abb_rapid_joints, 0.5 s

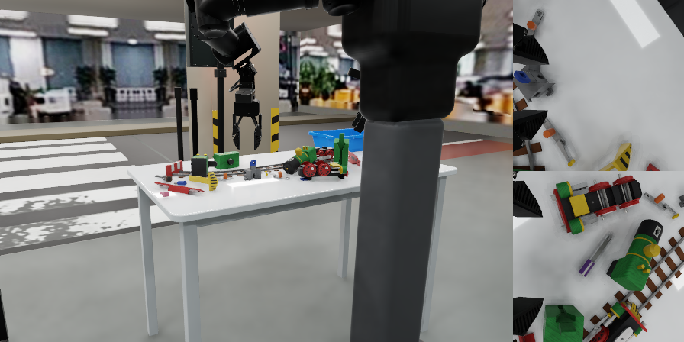R joints 63 -121 -35 -136 -96 29 -25, 337 -156 169, 32 30 -90, 79 -61 8, 83. L joints -78 58 -91 -101 -67 -68 -35, 384 267 131, 8 -4 -100, 54 84 1, 49. Camera -729 828 344, 86 -46 -23, -47 -88 0
T_ROB_R: MoveAbsJ [62.8,-121.3,-35.1,-136.0,-95.6,29.1,-24.5], vmax, fine, tool0;
T_ROB_R: g_MoveTo 83.1;
T_ROB_L: MoveAbsJ [-77.5,58.3,-91.4,-101.4,-67.0,-68.2,-34.5], vmax, fine, tool0;
T_ROB_L: g_MoveTo 48.9;

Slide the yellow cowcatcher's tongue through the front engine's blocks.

T_ROB_R: g_MoveTo 83.0;
T_ROB_L: MoveAbsJ [-74.9,65.6,-90.9,-92.8,-61.2,-60.7,-34.8], vmax, fine, tool0;
T_ROB_L: g_MoveTo 47.7;
